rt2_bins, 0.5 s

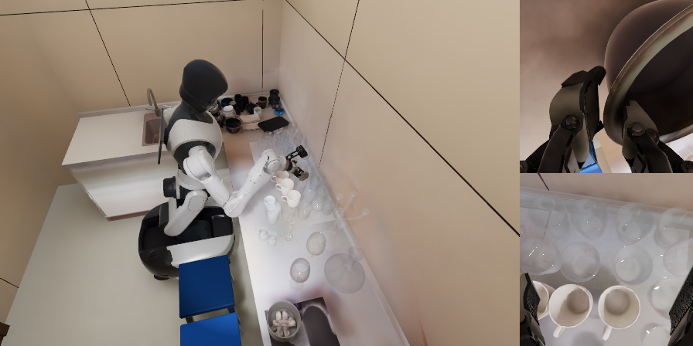R 549 -244 265, 80 13 -59, 17 -99 1, 117. L 184 564 42, 35 -5 -94, 93 -13 35, 7. Camera 95 -1186 1348, 15 66 -74, 98 -22 0

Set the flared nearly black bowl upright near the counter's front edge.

0 84 102 125 122 162 127 45 122 104 145 127 128 114 255
